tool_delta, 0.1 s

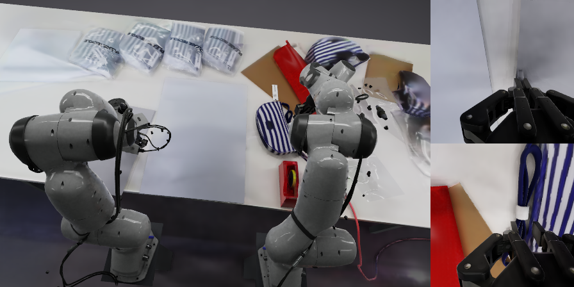R 443 1050 707, -30 95 -8, -92 -31 -25, 32. L -349 1095 547, -1 100 -2, -98 -1 22, 8. Camera 1126, 2 88 47, 100 -2 0

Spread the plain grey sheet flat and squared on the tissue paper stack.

R500500500500500500500 L492500510501497500523
